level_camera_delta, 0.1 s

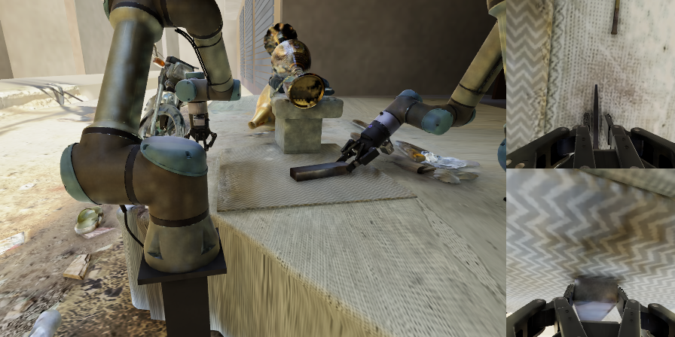R 298 322 994, -71 67 -23, 30 0 -95, 57. L -210 356 1250, 3 100 0, -98 2 -18, 21. Camera 369, 0 31 95, 100 0 0

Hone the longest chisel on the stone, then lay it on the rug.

R500500500500500500460 L500503500500500500499
